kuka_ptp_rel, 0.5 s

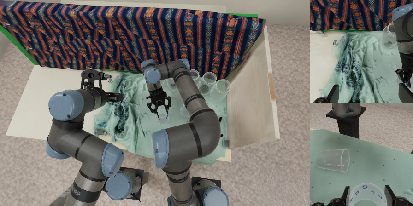R joints 111 -55 77 -64 -93 177, 400 61 121, -68 -32 -66, -42 91 0, 55. L joints 72 -127 111 -101 -81 -17, 371 283 433, 47 1 -88, 1 -100 0, 88. Camera 112 12 1097, 34 10 -93, 12 -99 -6

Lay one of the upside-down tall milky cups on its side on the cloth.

R: PTP_REL {A1 0.00, A2 0.22, A3 0.25, A4 -0.47, A5 0.00, A6 0.00}
R: GRIP(55.1)
